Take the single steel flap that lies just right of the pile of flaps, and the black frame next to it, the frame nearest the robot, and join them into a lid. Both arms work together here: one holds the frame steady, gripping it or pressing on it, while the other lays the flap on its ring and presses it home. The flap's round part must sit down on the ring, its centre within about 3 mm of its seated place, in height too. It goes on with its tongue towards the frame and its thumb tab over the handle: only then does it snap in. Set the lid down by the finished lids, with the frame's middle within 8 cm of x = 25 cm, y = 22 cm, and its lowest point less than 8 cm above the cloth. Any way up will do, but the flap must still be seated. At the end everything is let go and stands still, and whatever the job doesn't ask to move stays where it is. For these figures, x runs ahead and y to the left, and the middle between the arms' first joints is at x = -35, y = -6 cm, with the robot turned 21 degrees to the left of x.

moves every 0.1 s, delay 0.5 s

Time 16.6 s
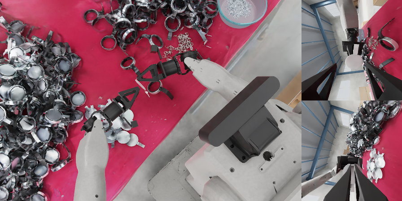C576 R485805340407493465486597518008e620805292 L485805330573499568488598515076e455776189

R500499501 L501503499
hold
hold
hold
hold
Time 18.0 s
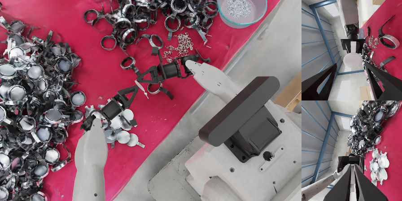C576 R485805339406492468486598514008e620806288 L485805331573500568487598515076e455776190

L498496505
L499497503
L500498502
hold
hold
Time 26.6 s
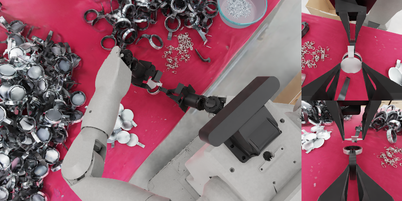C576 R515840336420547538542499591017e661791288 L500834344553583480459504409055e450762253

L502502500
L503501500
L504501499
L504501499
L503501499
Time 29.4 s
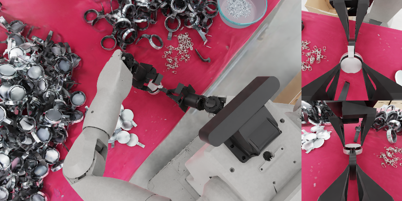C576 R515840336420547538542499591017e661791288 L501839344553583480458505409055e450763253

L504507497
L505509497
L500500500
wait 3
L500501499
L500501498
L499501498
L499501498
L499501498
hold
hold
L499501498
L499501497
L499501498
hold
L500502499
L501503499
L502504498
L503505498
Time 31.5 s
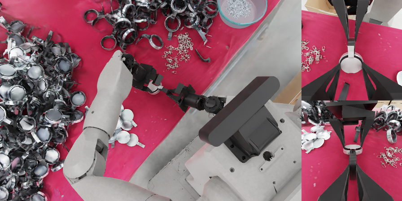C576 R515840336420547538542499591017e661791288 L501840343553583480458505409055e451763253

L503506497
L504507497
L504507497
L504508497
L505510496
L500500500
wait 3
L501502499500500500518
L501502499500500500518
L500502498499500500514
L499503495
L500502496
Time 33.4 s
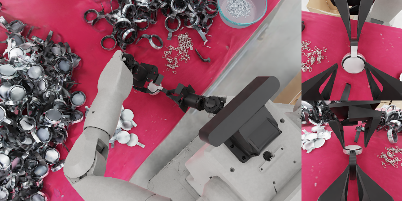C576 R515840336420547537542499591017e661791288 L502840344553582482459507409071e451763253

L492486508502499500490
L495488508502499500495
L496490508
L497492508
L498493507
L498493507
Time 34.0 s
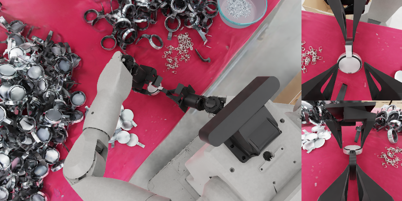C576 R515840336420547537542499591017e661791288 L500841342552582478457504410064e450763252

L498493507
L498494507
L499496504
L500498502
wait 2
L500498501500500500466
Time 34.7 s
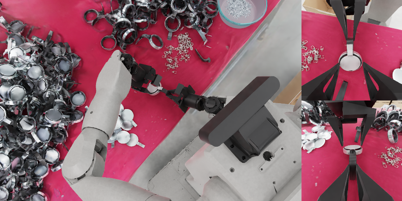C576 R515840336420547537542499591017e661791288 L499839343552583479457504410061e450762252

L498496501500500500466
L500499501500500500480
L501503500
L503506498
L504507498
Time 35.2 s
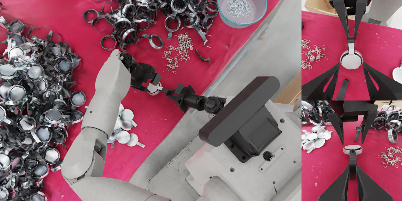C576 R515840336420547537542499591017e661791288 L499838343552583480458505410054e449762252

L505508498
L505508497
L505508497
L506509497
L506509498
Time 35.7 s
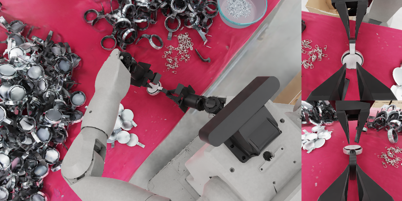C576 R515840336420547537542499591017e661791288 L499838344553583481458505409026e449762253

L506509497
L503505498
L501501499
L500499499
L499497500
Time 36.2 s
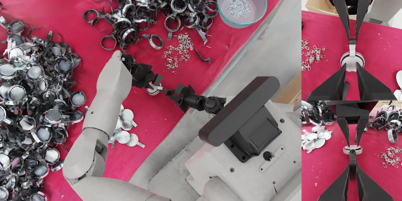C576 R515840336420547537542499591017e661791288 L501840343553583481458506409026e450763252

L499498500
L498497501500500500537
L497495501500501500537
L495494501500501500523
L495493501
L496495500
L496495501500500500505
L496494501499500500505
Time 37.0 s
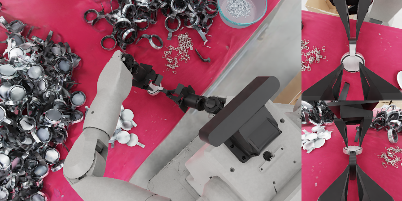C576 R515840336420547537542499591017e661791288 L501840344553583481458505409050e450763252

L497494501
L497497501
hold
hold
hold
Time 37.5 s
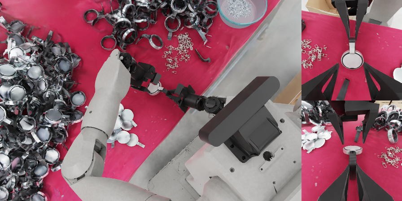C576 R515840336420547537542499591017e661791288 L499838344553583480458505409066e449762252

L498498498
L497495496500499501500
L493488494500497501500
L490482492500496501500
R499498500 L483476487500493502500
R499496500 L479473482500491503500
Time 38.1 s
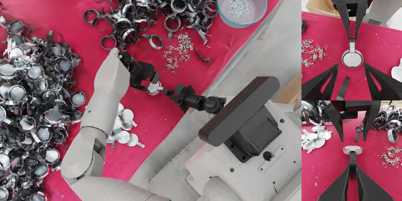C576 R515840336420547537542499591017e661791288 L498836344553582480458505409067e449761252

R497483500 L474474476500489504500
R495470501500501500490 L470476473499487504500
R487454503500502501490 L468479470499486504500
R478441505501503503490 L467481470500485504500
R461446508501505504490 L467484468499485505500
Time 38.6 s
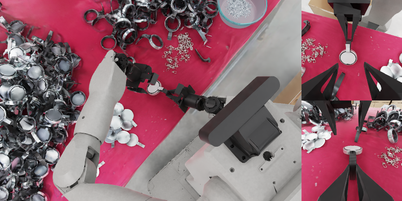C576 R515840336420547537542499591017e661791288 L495828340553583483465503406067e443758245

R447455512501507504490 L467486467499485505500
R436469513500508504490 L468488467499485504500
R433478513500508504490e421527489 L467489467499485504500
R433485515501508503490e420521490 L467491466499485504500
R431488516501509503490e417516493 L468493465499485504500
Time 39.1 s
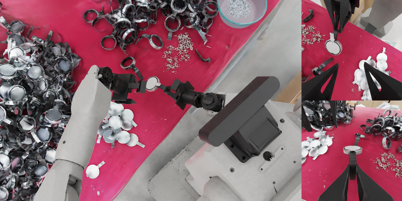C576 R511826337423551540545498589017e656793288 L481817326549587494488500401067e434751225

R427492515500508503490e416510496 L468493465499484504500
R425495515500508503490e417505499 L467493466499484505500e503488454
R432509514500507503490e427500503 L469494467498485504500e505489457
R438520512501506503490 L473497467498486504500
R460532508501503502490 L479500472498489503500
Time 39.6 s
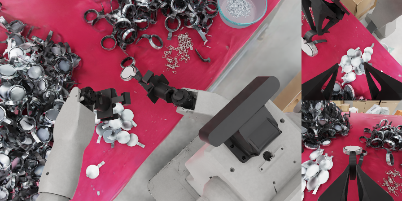C576 R484818343429549550556498583017e626804284 L466811311542590505514499401067e429742202

R477539505 L483498477499491502500
R491532504 L488498487500494502500
R494519503e497500512 L493498492500497501500
R495501503e499500511 L498500497
R495492503
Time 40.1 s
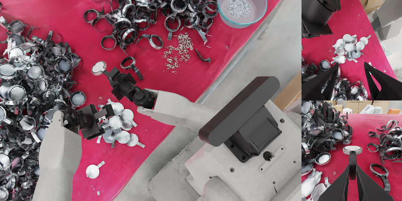C576 R454825348434548557565499576017e594806283 L451807296533593513539499408067e430736182

R498493504
R498494502
R499494502
R498494502
R499495502
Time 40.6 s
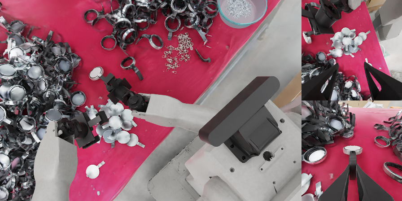C576 R450839348435549557565498576017e590806286 L446806290530594515546499411067e431732176

R499497502
R500497501
hold
hold
hold
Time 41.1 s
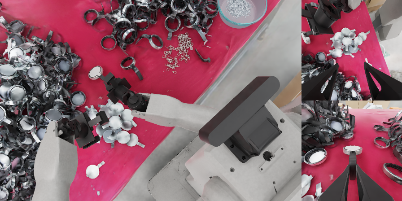C576 R450838348434549558565499576017e589806286 L446806290530594515546499411067e431732175

hold
R500503500
R500506500
R500506500
R500507500
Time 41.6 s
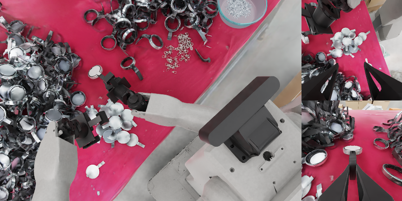C576 R449837348434548558565499576017e589806286 L447806290530594515546499411067e431732175

R500506500e502500509
R499506500e502500511
R500505501
R500506501
R500507500
R500509499
R501511498
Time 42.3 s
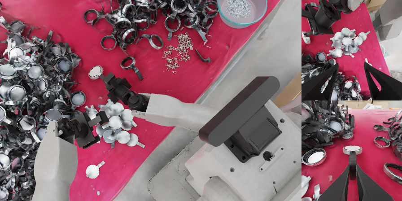C576 R449840348434548558565500576017e590806287 L447806290530594515546499411067e431732175

R500500500500500500490
R500500500
R500502499
R500503498
R501502498500500500520
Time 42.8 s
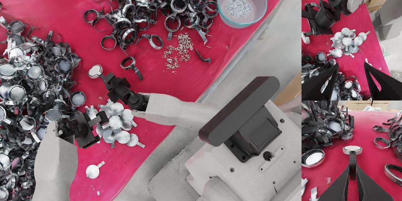C576 R449840350433545559566499575017e590806290 L447806290530594515546499411067e431732175

R501502498500500500520
R500502499500500500517
hold
hold
hold
hold
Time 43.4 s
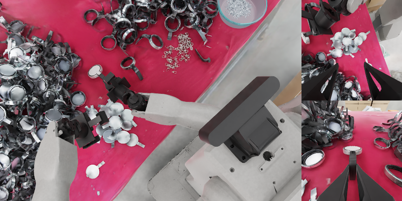C576 R449840350433545559566499575026e589806290 L447806290530594515546499411067e431732175

R505495495500499500508
R509490491500499500508
R516478485500492499514
R519469481499484499511
R517470490500483500508
R514479501502487500500
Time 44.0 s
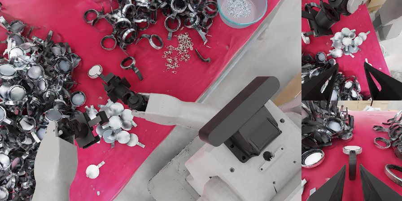C576 R449841350433545559566499575036e591806290 L447806290530594515546499411067e431732175

R507492503501493499500
R502497502
R499499499
R498498498
R498499499
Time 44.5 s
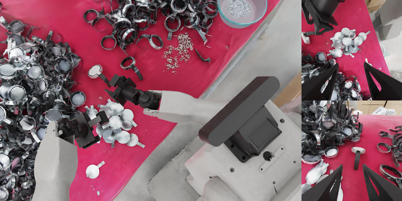C576 R455828342422545544549501587052e603806294 L447806290530594515546499411067e431732175

hold
hold
hold
hold
hold
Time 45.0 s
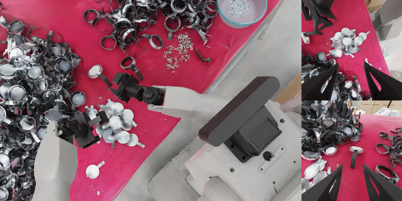C576 R457828343421546541546499589053e606806299 L447806290530594515546499411067e431732175

hold
hold
hold
hold
hold
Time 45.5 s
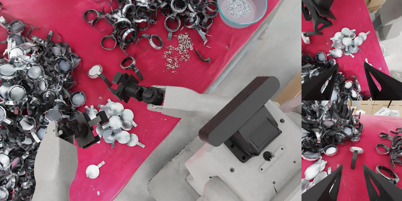C576 R457828343421546541546499589053e606806299 L447806290530594515546499411067e431732175

hold
hold
hold
hold
hold
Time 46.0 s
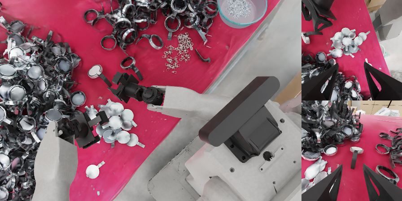C576 R457828343421546541546499589053e606806299 L447806290530594515546499411067e431732175

done
